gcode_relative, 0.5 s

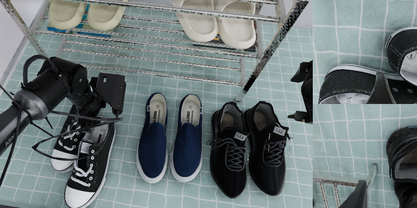R 405 -280 196, 29 3 -96, -96 5 -29, 90. L 328 226 117, 11 -1 -99, -99 -5 -11, 51. Camera 83 28 690, 46 6 -89, 14 -99 0

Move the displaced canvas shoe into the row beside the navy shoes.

T2 G91 G1 X0.9 Y-2.1 Z-35.8 A-1.1 B-0.5 C1.6 S50.3
